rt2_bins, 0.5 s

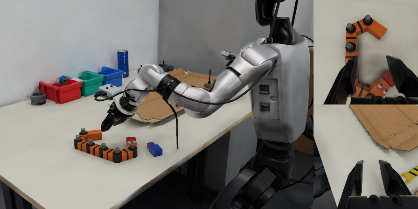R 264 -188 100, 34 65 -68, 88 -48 -2, 29. L 345 357 75, 63 5 -77, 9 -100 0, 50. Camera -319 966 478, 58 -73 -35, -78 -62 0

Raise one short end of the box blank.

0 128 128 128 128 128 128 163 129 80 130 130 99 122 101
